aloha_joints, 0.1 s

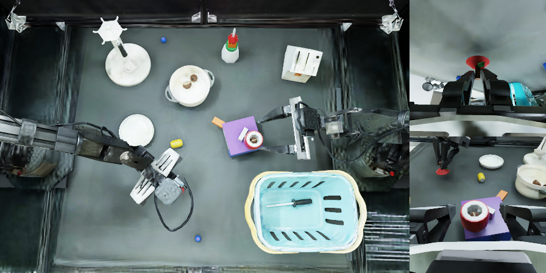R joints -25 -19 74 -45 -38 26, 39 -152 114, -6 91 -40, 100 7 1, 60. L joints -4 5 40 -57 22 85, -96 78 58, -37 -47 -80, 76 -64 2, 8. Camera -120 0 850, 21 0 -98, 0 -100 0
[-0.076, 0.091, 0.697, -1.003, 0.386, 1.487, 0.14, -0.436, -0.334, 1.287, -0.783, -0.669, 0.452, 0.98]

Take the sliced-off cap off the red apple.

[-0.078, 0.143, 0.710, -1.111, 0.362, 1.587, 0.00, -0.436, -0.333, 1.287, -0.782, -0.669, 0.452, 1.00]
